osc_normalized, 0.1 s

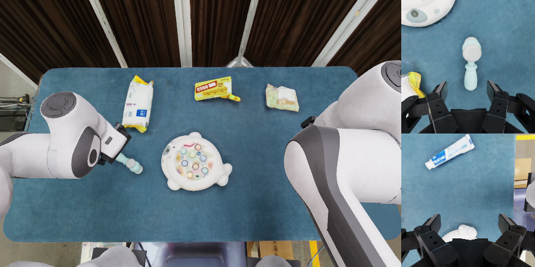R 324 -253 299, -3 -2 -100, -100 0 3, 85. L 367 284 118, 1 -2 -100, -89 46 -1, 59. Camera 162 -4 856, 36 2 -93, 6 -100 1

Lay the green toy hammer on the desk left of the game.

[0.000, 0.000, 0.000, 0.000, 0.000, 0.000, -1.00, 0.000, 0.003, 0.000, 0.003, 0.003, 0.001, -0.39]
